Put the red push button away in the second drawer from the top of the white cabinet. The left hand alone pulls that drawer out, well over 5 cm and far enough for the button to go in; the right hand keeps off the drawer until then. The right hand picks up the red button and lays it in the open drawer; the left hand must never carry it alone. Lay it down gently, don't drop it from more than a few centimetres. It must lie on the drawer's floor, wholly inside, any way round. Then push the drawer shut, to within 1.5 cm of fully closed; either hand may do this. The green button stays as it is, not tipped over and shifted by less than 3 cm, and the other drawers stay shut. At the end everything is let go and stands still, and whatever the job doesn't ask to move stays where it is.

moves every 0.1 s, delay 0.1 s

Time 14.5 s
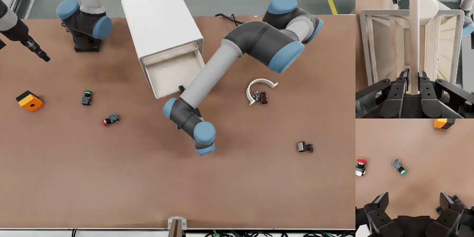C570 R358658374502600502425500566085 L498695356465498594498400497014

L503500494
L503500495
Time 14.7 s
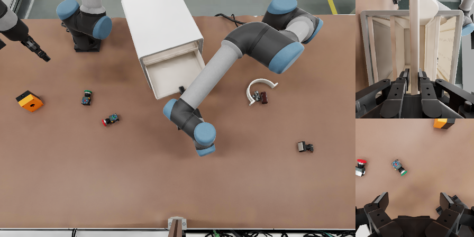C570 R358658374502600502425500566085 L498695355465498594498400497014

L503500495
L503500495
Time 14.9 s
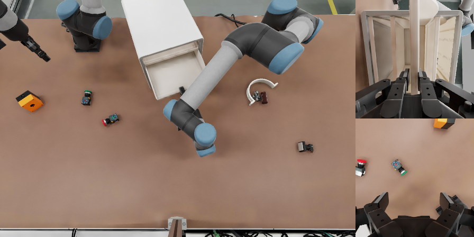C570 R358658374502600502425500566085 L498695355465498594498400497014

L502500495
L502500496
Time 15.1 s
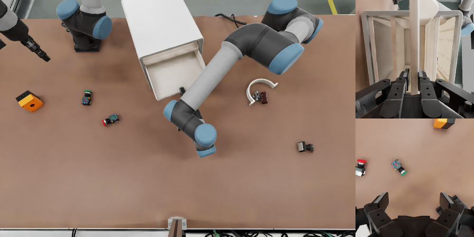C570 R358658374502600502425500566085 L499695354465498594498400497014

L502500496
L503500496
